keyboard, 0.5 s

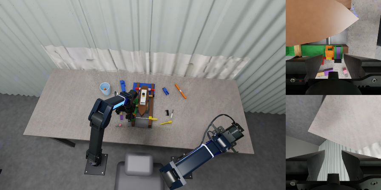R 451 858 200, 52 80 30, -51 1 86, 37. L -75 1069 409, 14 99 -11, -8 -10 -99, 50. Camera 1173, 0 88 47, 100 0 0

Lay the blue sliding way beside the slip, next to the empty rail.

L> a33 r70 w21 i5 e27 l5 z32
